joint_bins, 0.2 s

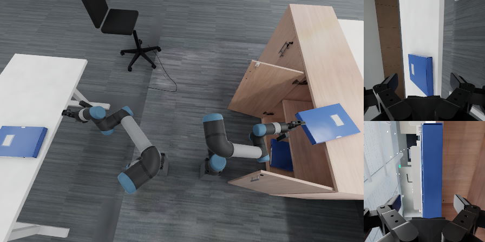R joints -260 -100 132 -208 -87 90, 237 -724 846, 23 -97 -6, -2 6 -100, 85. L joints -136 -111 118 -151 -50 65, 126 772 868, 0 89 -46, 0 -46 -89, 85. Camera -269 -6 1855, 41 4 -91, 11 -99 0

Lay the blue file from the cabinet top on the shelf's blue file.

129 138 125 116 125 129 255 128 128 128 128 128 128 255
